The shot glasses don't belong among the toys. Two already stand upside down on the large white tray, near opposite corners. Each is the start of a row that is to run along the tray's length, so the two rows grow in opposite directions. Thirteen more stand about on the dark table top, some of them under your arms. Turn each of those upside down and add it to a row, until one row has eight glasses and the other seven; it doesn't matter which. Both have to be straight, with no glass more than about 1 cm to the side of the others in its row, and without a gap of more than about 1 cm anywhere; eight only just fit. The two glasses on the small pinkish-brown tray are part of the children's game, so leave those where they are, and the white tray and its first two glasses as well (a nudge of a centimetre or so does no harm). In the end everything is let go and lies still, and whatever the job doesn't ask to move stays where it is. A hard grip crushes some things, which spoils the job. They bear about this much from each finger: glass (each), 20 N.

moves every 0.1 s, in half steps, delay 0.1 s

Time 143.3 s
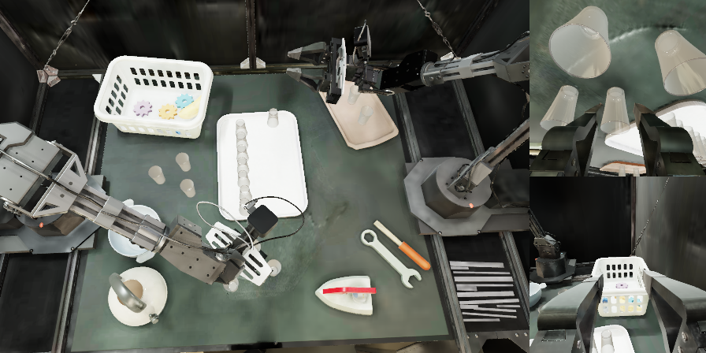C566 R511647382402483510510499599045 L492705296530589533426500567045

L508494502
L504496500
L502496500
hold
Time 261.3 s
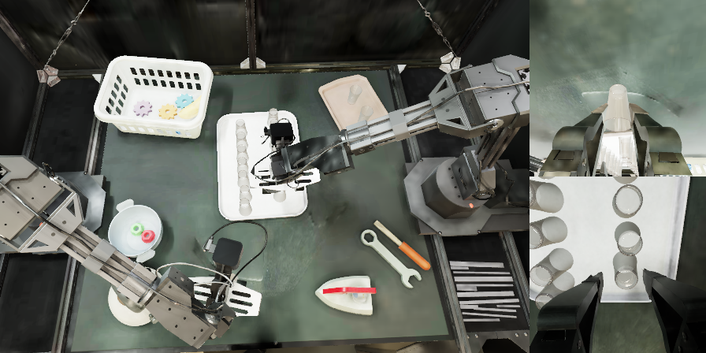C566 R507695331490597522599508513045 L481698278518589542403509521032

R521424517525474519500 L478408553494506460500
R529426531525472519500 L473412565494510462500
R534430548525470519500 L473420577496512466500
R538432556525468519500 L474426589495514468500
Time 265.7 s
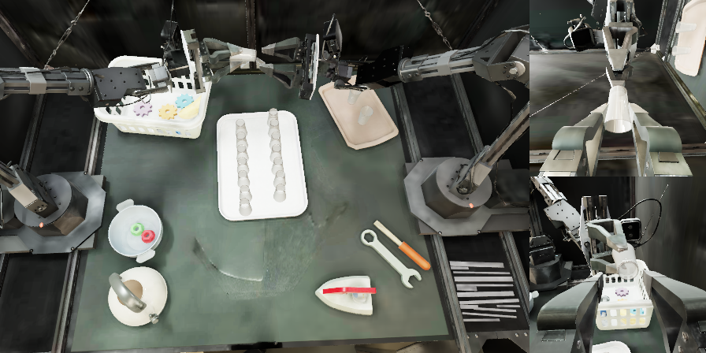C566 R495646384402485511511500599045 L487646387593502537498600501032

R480510503 L524508491498502496500
R484510501500498502500 L522506491
R490510502 L518508491
R494512502 L516506493
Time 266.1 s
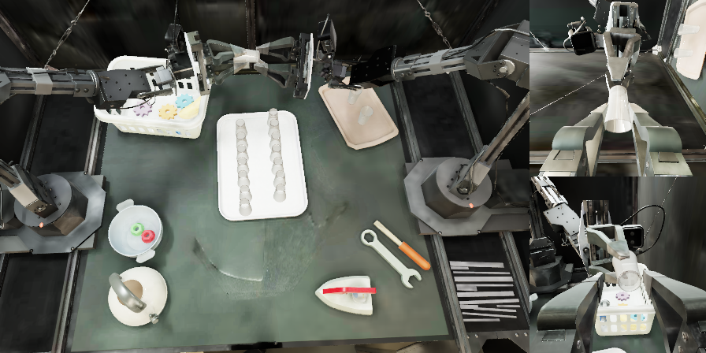C566 R493646384402483510510499599045 L489646387593500537500600500032

R496512500 L512508493
R496510502 L512508493
R496510500 L512508493
R498508502 L512508493
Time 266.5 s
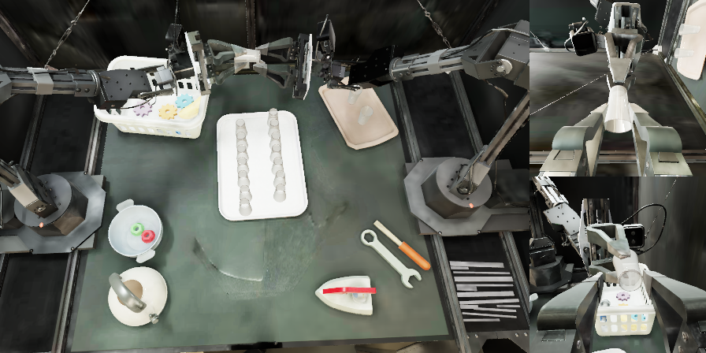C566 R493647384402483510510499600045 L489647387593500537500600500032

R498504500 L508504494
L506504496
hold
hold
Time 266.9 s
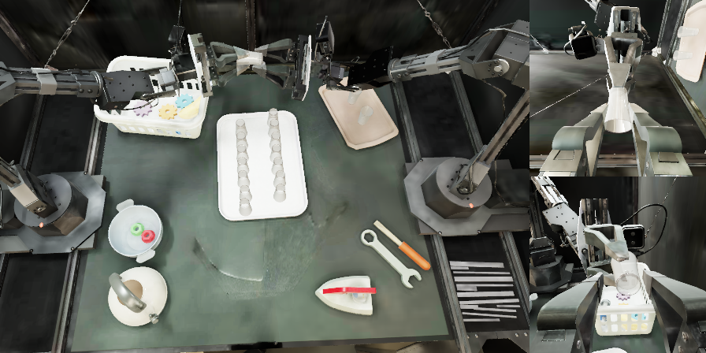C566 R493647384402483510510500600045 L491647386593500536500600500032

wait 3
R502502500500500500495
R502502500500500500495
R502502500500500500490
R502498502500500500490
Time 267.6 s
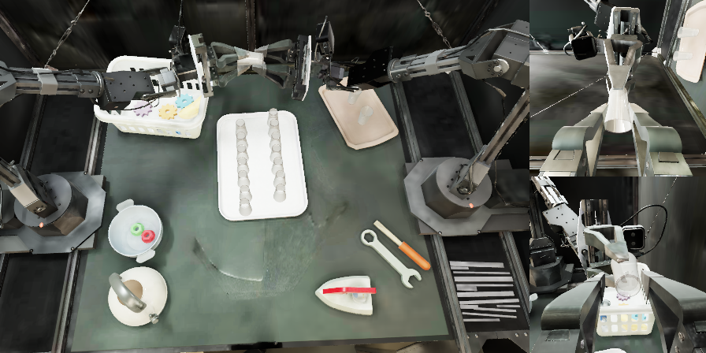C566 R493647384402483510510500600038 L491647386593500536500600500032

R502500502500500500490
R500502502500500500490
R500502502500502500490
R500500500500500500490
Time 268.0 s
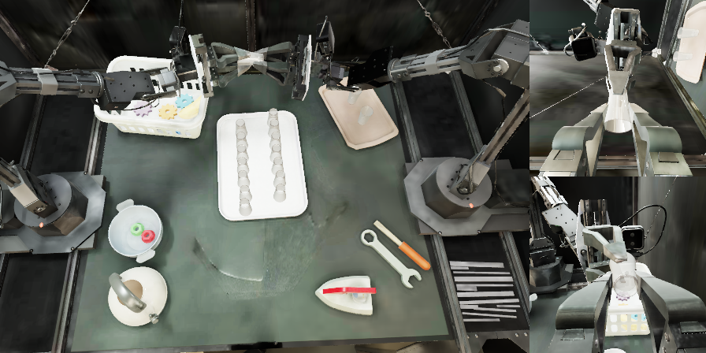C566 R493647385402483510510500599026 L491647386593500536500600500032

R500500500500500500490
R500500500500500500495
R500500498500500500495
R500500500500500500495
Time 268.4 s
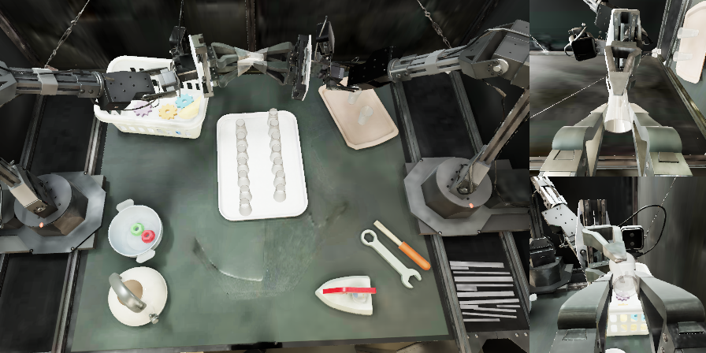C566 R493647385402483510510500599025 L491647386593500536500600500032

R500500500500500500505
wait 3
L498498500500500498515
R500500498 L498498498500500498515
R524500497496504496500 L476500501500500500509
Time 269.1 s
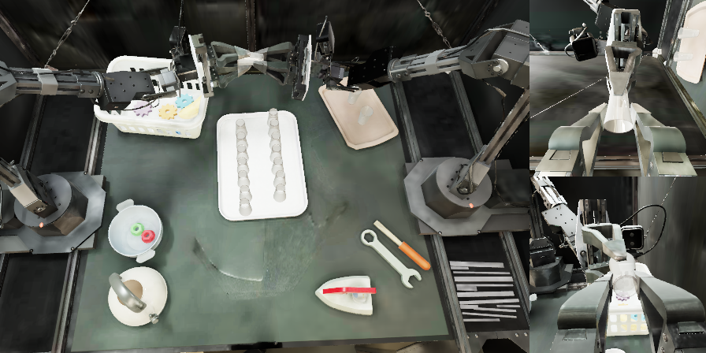C566 R493647385402483510510500599025 L491647385593499536501600500045

R544502494490506492500 L452504506
R548500498483508483500 L428502495
R544500504477510477500 L417500482
R532502507483508479500 L437500477
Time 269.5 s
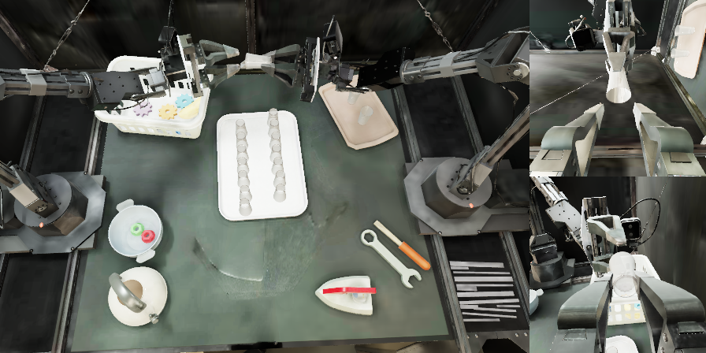C566 R498647383401492514513507599025 L482647385593500536500600501045

R536506508481504475500 L445500468
R544506510477500471500 L446504454
R556506512478500465500 L459504466
R561506513480500463500 L479506485
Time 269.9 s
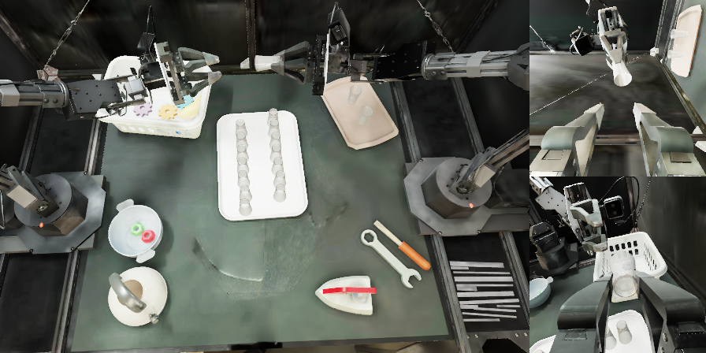C566 R504648382401510513515520597025 L474647379594499535500600501045

R563502513484504461500 L490506498
R563500515486506461500 L492506500
R559496517490512462500 L492506500
R555496518492518464500 L492506500
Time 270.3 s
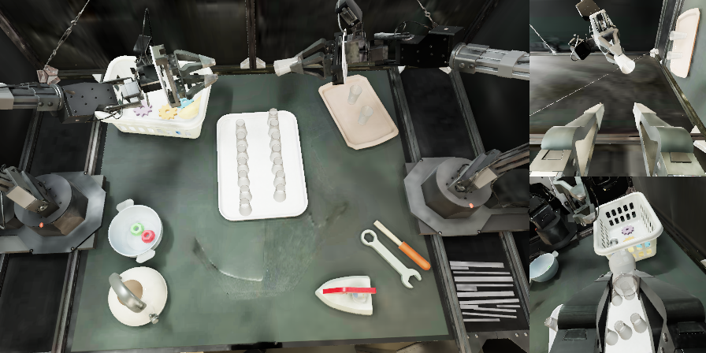C566 R515649382407535511523531592025 L473647378594500535500600501045

R547496514494524466500 L496502500
R542498512493528468500
R530500501497528472500
R522502491499526474500
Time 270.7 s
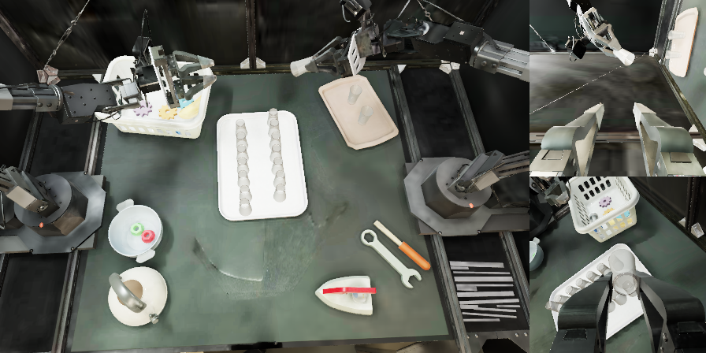C566 R523651382418554520543533584025 L472648378593500536500600500045

R517504489499526478500
R511504484499524480500
R507506482501524480500
R505508478499524480500
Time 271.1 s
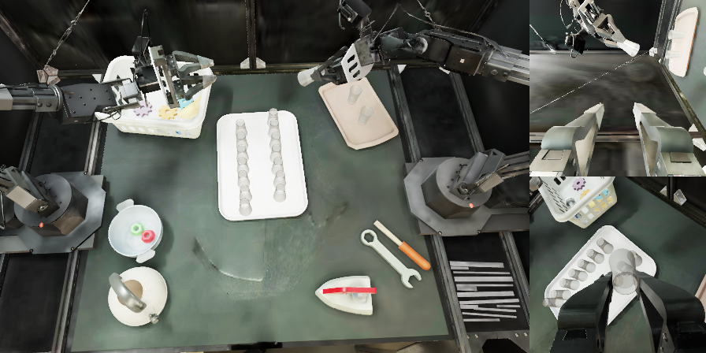C566 R526654378431567529561532572025 L472648378593500536500600500045

R499510468497526480500
R498516464497528480500
R492522452495528480500
R488528445493528478500
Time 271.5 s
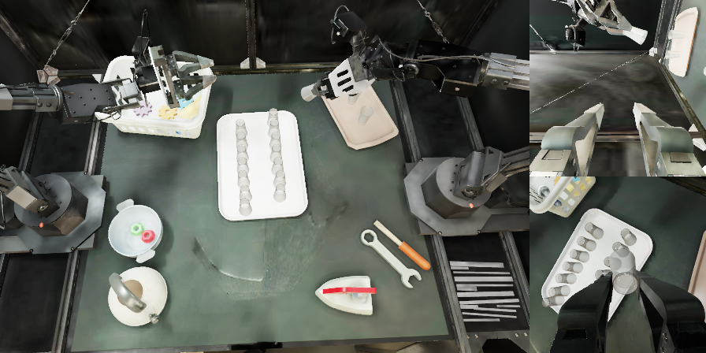C566 R526659369447577534578528557025 L472648378593500536500600500045

R485528439491528480500
R481528437491526480500
R484518457495518486500
R480520455493516488500
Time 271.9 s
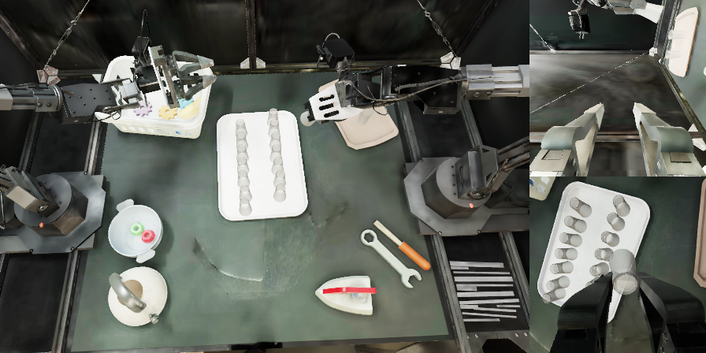C566 R525665357464586535589520541025 L472648378593500536500600500045

R476524447489520487500
R476520451491518488500
R474522445489516487500
R471524441487518487500
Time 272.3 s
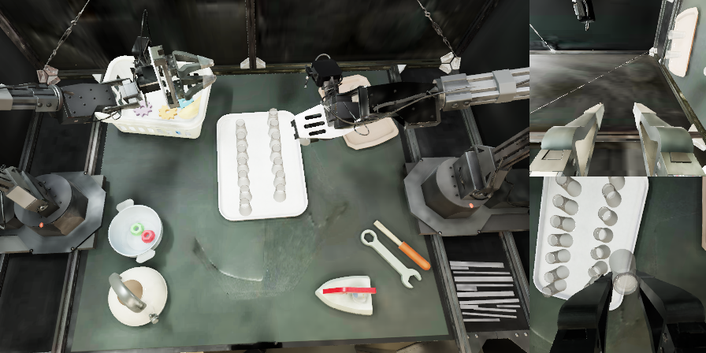C566 R523670348476592532595515529025 L472648378593500536500600500045

R471524443487518487500
R471526441487518487500
R469530441485518485500
R470526447487516487500
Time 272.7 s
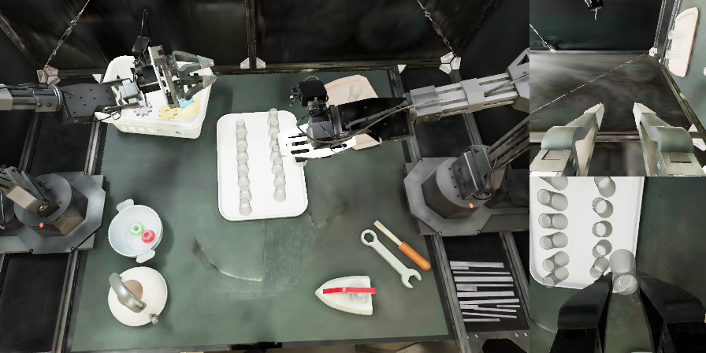C566 R519675337489596525598507516025 L472648378593500536500600500045

R468532447488512489500
R464536448490510494500
R466536452492508496500
R472526463496506498500
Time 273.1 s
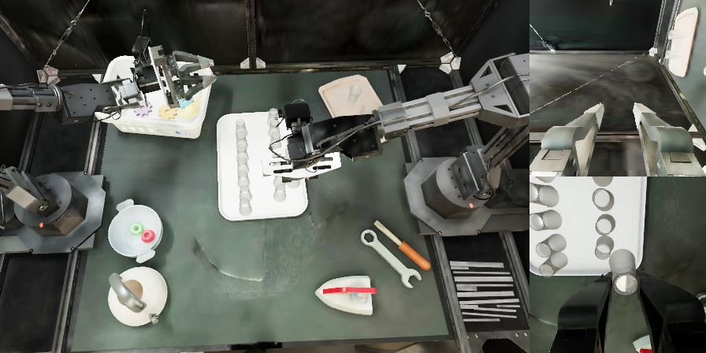C566 R514682328498598518600501509025 L472648378593500536500600500045

R477524475
R481522483
R483522487
R482516489
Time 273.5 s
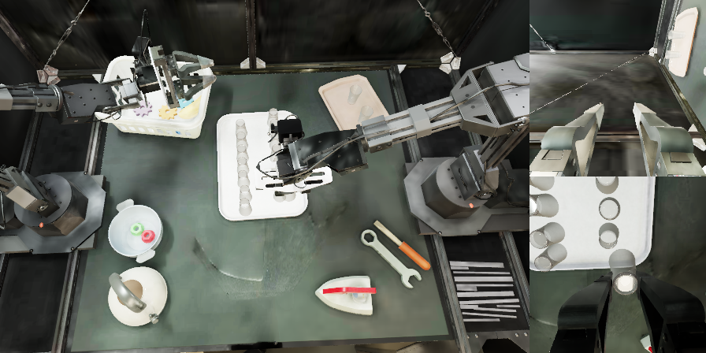C566 R512687324500598517600499508025 L472648378593500536500600500045

R484514491
R484510493
R484510493
R486508493
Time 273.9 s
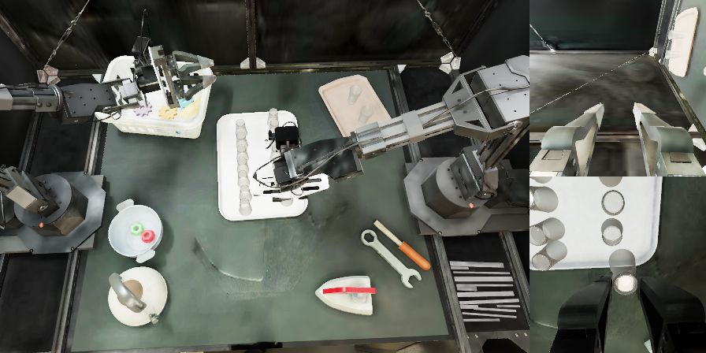C566 R511690322500598517600499508025 L472648378593500536500600500045

R486508493
R488504497
R490500500
R490498502
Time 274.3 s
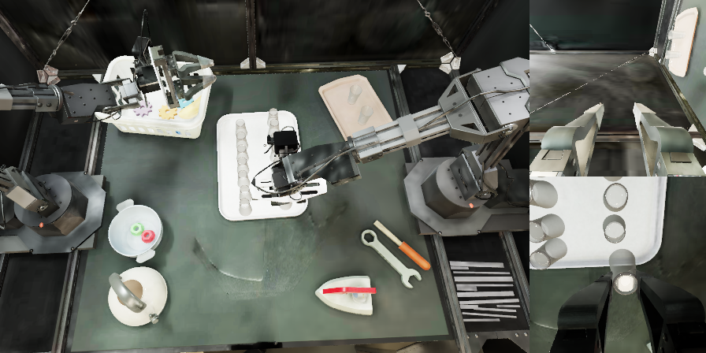C566 R511692321500599517600499508025 L472648378593500536500600500045

R490496504
R490496504
R490494502
R492496502
R496498502
hold
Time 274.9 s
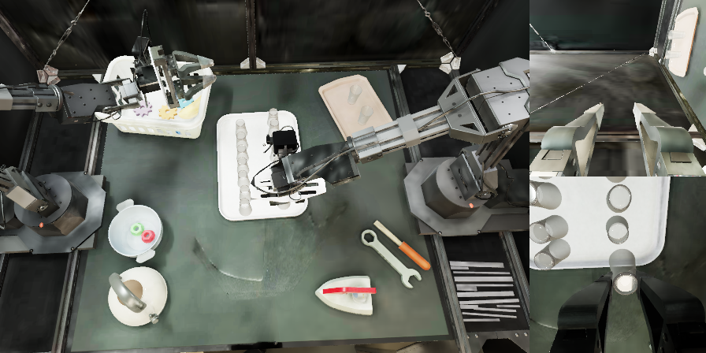C566 R510691321498598518600500508025 L472648378593500536500600500045

hold
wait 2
R498518500
R496534500
R500544498
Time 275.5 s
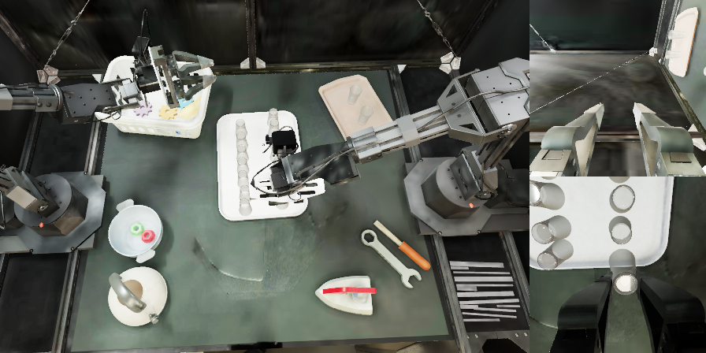C566 R508693321496598518600502508025 L472648378593500536500600500045

R508542500
R512536503
R512532501
R512532501
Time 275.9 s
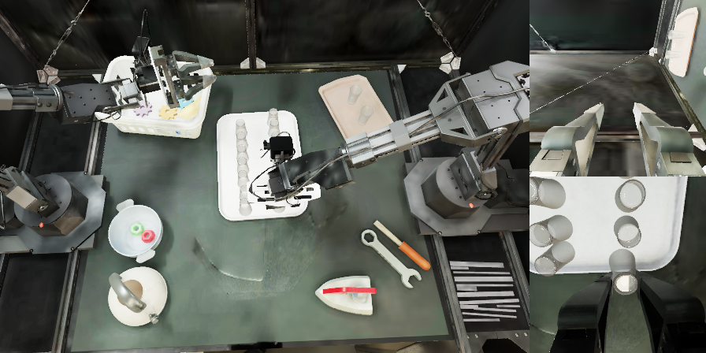C566 R507698321496598518600503508025 L472648378593500536500600500045

R512528503
R512524503
R512520503
R512520505
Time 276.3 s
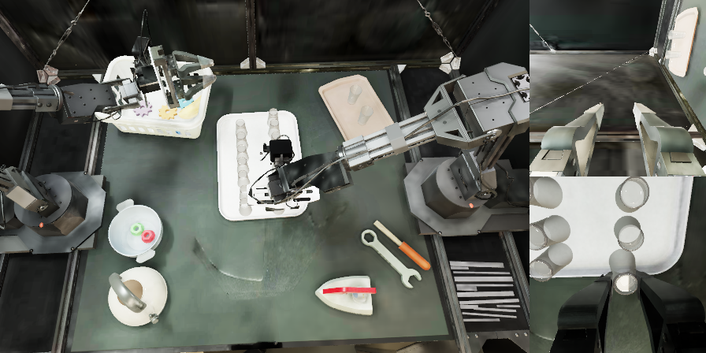C566 R507700321496598518600503508025 L472648378593500536500600500045

R514518505
R514516507
R514516507
R514516507
